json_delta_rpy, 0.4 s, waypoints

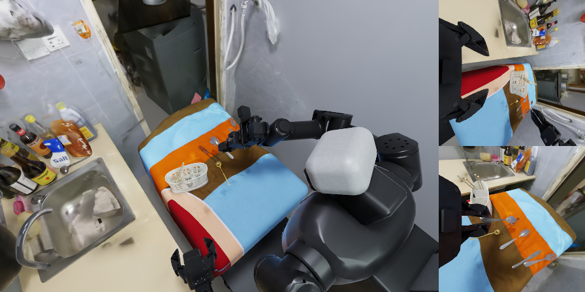R 510 -1 169, 45 29 -85, -40 -78 -48, 13. L 263 338 179, 77 -21 -60, -27 -96 -1, 92. Camera 84 341 1032, 44 -34 -83, -61 -79 0

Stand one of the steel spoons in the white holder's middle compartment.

{"right": {"position": {"x": -4.4, "y": 66.3, "z": 62.9}, "rotation": {"roll": 16.9, "pitch": 17.2, "yaw": -13.5}, "grip": 0.00}}
